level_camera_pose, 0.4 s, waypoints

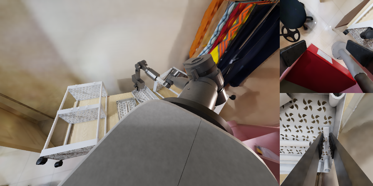R -19 811 724, 1 100 0, -62 1 79, 12. L -644 564 -102, -3 100 4, 59 -1 80, 94. Base. Head -53 52. Camera 843, 0 77 64, 100 0 0
R495703431501600500438501579012 L339641225497600504559499580094 B500500500 E500500

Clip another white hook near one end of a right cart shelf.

R495703431501600499438501579000 L339641225497600504560499580094
